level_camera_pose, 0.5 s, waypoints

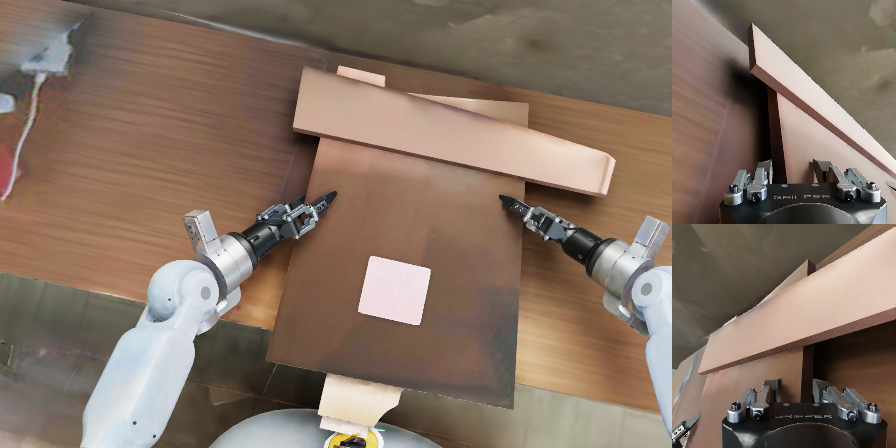R 282 1262 383, -62 47 63, 61 79 2, 37. L -22 1264 395, 67 40 62, 65 -72 -23, 45. Camera 1302, 0 96 26, 100 0 0
R571815346438547563561579502037 L495816349567540562565428477045

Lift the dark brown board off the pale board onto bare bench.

R570811346438547563561579502000 L495812348567540562565427477000
